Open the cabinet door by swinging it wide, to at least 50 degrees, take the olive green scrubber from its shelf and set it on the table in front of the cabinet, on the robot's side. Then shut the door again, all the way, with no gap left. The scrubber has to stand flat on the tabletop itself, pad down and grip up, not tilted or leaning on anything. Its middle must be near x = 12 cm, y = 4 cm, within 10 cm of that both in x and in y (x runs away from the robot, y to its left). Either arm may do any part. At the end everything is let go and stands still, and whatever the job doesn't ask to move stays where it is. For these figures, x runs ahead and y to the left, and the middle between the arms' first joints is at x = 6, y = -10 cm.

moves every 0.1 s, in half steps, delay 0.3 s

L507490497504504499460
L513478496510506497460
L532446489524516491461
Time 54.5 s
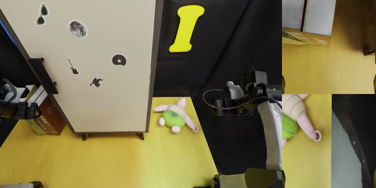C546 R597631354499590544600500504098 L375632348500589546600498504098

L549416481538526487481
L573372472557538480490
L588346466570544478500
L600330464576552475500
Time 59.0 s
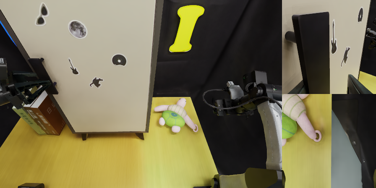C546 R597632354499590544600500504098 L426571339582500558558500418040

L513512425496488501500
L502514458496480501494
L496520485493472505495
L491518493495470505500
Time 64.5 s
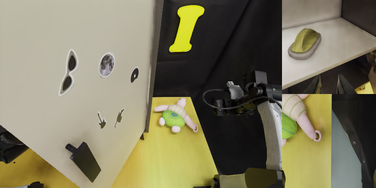C546 R597632354499590544600500504098 L439594330540524588591501458020

L493492503
L493494503
L495494503
L496494501
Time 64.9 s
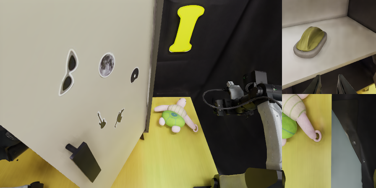C546 R597632354499590544600500504098 L438595331536525590593500462020

L498496502
hold
hold
hold
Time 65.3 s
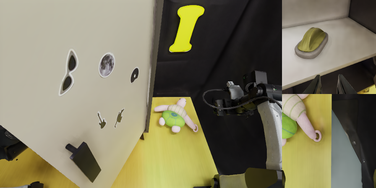C546 R597632354499590544600500504098 L437594332535524590593500464020

L502502512498500502540
L504504525493500503540
L509508560485502506529
L520512586476506509509
L530520612466508513505
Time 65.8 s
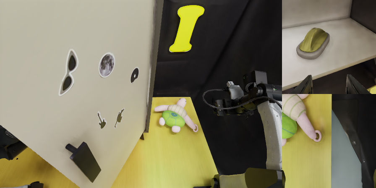C546 R597632354499590544600500504098 L436594333533525591594499466049

L543532619459516516500
L546536604461520517500
L539542580463520515500
L528526541472520510500
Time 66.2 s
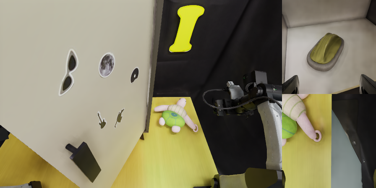C546 R597632354499590544600500504098 L435592351525535590597498474067

L521516521481518507500
L514516502487514506500
L511516494491512505500
L511514494493510505500
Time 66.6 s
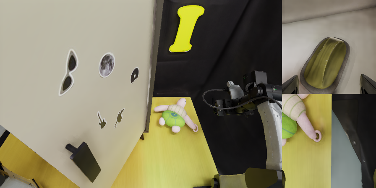C546 R597632354499590544600500504098 L439596366524550583596499472067

L511508496497508504500
L510506497498508502500
L510506499500508502500
L508506499500506502500
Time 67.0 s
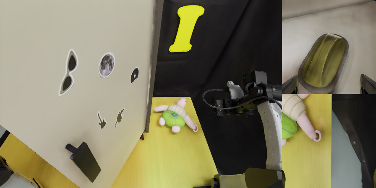C546 R597632354499590544600500504098 L440597367526554580595499470067

L506506501
L504506503
L504502503
hold
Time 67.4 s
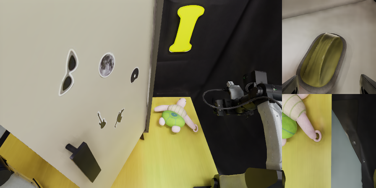C546 R597632354499590544600500504098 L441598366528555579594499467067

L502496502
L502496502
hold
hold
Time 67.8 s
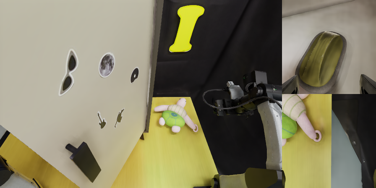C546 R597632354499590544600500504098 L441599367528555579594500467067

hold
hold
hold
L501502508
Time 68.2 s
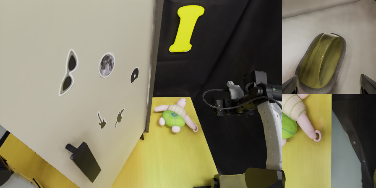C546 R597632354499590544600500504098 L441598367528555579594500467067

L503504519
L507512550
L509520578
L513526591498500502500
L514528587498502502500
L512532554494504501500
L508538529492504503500
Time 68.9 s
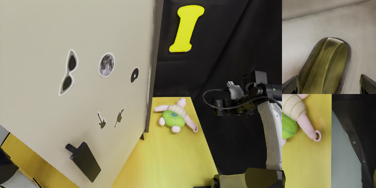C546 R597632354499590544600500504098 L441601374527556579595500468067

L503532510492504503500
L501530504492502503500
L499524504494502501500
L499516504
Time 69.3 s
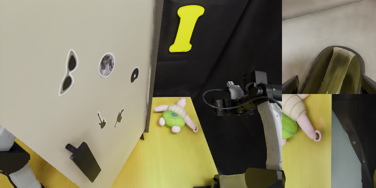C546 R597632354499590544600500504098 L443608383526559576595500468067

L499510504498500500460
L497500504500500500460
L495498503500500500460
L496498501500500500472
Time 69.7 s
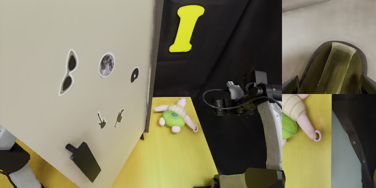C546 R597632354499590544600500504098 L443611384526562574594500467058

L496498501500500500481
L498498500500500500486
L500498500500500502486
L500498500500500500486
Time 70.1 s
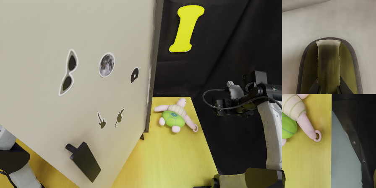C546 R597632354499590544600500504098 L443611384527562574594499467015

L499490496
L499486492502500500490
L498472484506500499490
L497464477508500499490
L498462473508500497490
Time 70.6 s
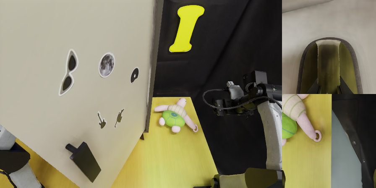C546 R597632354499590544600500504098 L443610384527562574594499466015

L494456473508498497490
L494460475508498497490
L493464479508498497490
L492474483506498499490
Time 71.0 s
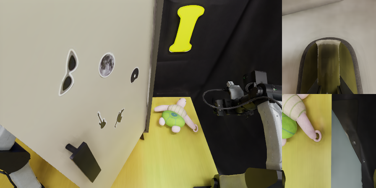C546 R597632354499590544600500504098 L443609383527561574594499466015

L494478485
L494478485
L494478485
L494478487
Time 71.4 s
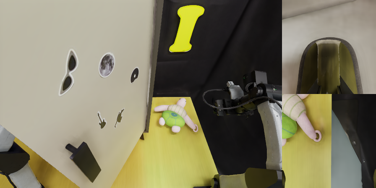C546 R597632354499590544600500504098 L443607382527560575594500466015

L494480489
L497488495
hold
L502506502
